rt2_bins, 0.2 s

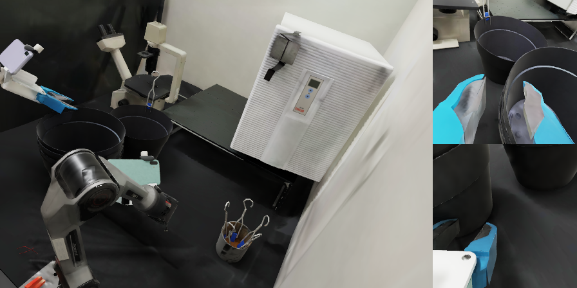R 287 -127 62, 41 73 -54, 81 -56 -14, 42. L 336 102 239, 76 -46 -46, -41 -89 21, 34. Camera -262 -538 775, 81 21 -55, 42 -86 28

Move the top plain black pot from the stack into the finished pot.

0 128 128 128 128 128 128 171 128 128 128 128 128 128 196
